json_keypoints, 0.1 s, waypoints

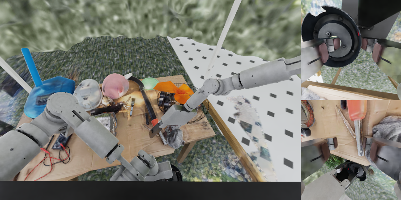R 426 -54 742, -9 45 -89, 18 -87 -46, 100. L 189 -60 621, -1 -17 -99, -19 97 -17, 62. Base. Head 0 50. Camera 62 -2 1522, 65 0 -76, 0 -100 0
{"right": {"points": [437.3, -108.4, 847.9, 415.4, -1.8, 769.4, 437.6, -106.2, 713.7]}, "left": {"points": [190.2, -39.7, 738.9, 180.8, -20.4, 613.8, 196.3, -100.1, 627.5]}, "base": [0.0, 0.0, 0.000], "head": [0.001, 0.871]}

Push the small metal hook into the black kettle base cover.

{"right": {"points": [435.0, -110.0, 848.2, 412.6, -3.8, 769.1, 434.2, -108.8, 713.9]}, "left": {"points": [189.8, -39.5, 738.7, 180.9, -20.8, 613.8, 196.1, -99.3, 627.2]}, "base": [0.0, 0.0, -0.002], "head": [0.005, 0.874]}
